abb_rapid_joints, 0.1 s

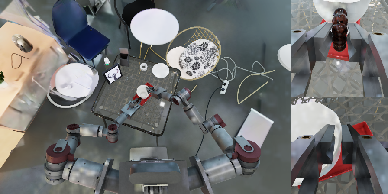R joints 147 -89 -112 -61 27 65 10, 560 -4 120, 56 48 -68, 51 -84 -17, 8. L joints 48 74 -8 -102 10 70 -78, 459 77 112, 70 -42 -57, -51 -86 0, 18. Camera 35 24 1286, 36 0 -93, -2 -100 -1
T_ROB_R: MoveAbsJ [146.7,-88.9,-111.9,-61.3,27.0,64.8,10.2], vmax, fine, tool0;
T_ROB_R: g_MoveTo 8.2;
T_ROB_L: MoveAbsJ [48.4,74.4,-7.8,-102.0,10.4,70.2,-77.8], vmax, fine, tool0;
T_ROB_L: g_MoveTo 18.4;

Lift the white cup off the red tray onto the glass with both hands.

T_ROB_R: MoveAbsJ [145.6,-88.5,-111.8,-63.1,26.7,64.9,10.8], vmax, fine, tool0;
T_ROB_R: g_MoveTo 0.0;
T_ROB_L: MoveAbsJ [48.8,74.8,-7.6,-102.0,11.3,70.6,-78.0], vmax, fine, tool0;
T_ROB_L: g_MoveTo 0.0;
